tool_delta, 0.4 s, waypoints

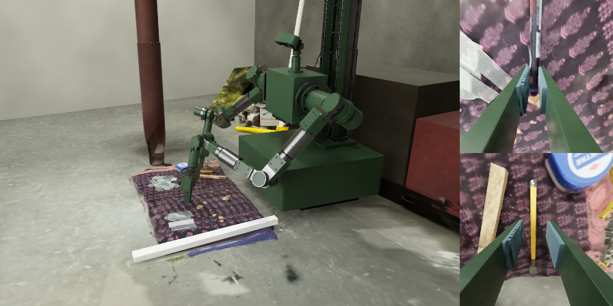R -161 815 2052, -20 98 -3, -19 -1 98, 30. L -190 821 1640, -17 98 4, 21 -1 98, 11. Camera 861, 0 34 94, 100 0 0

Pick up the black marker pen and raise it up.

R500500500500500500499 L499562485505519490489
